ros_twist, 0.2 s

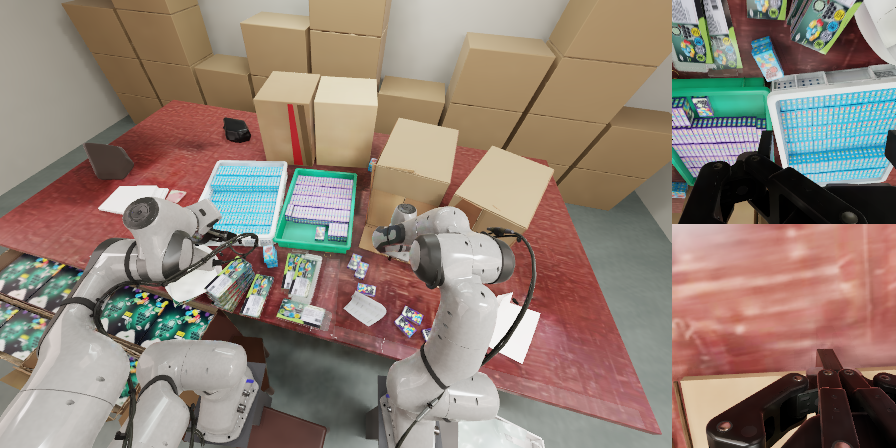R 571 -269 32, 0 0 -100, 34 94 0, 0. L 353 360 394, 47 2 -88, 2 100 3, 88. Camera -114 -45 1078, 64 4 -77, 9 -100 2

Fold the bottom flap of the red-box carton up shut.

right_twist: {linear: {x: 0.000, y: -0.002, z: -0.030}, angular: {x: 0.00, y: 0.00, z: 0.00}}
right_gripper: {position: 0.000}
left_twist: {linear: {x: 0.000, y: 0.000, z: 0.000}, angular: {x: 0.00, y: 0.00, z: 0.00}}
left_gripper: {position: 0.088}
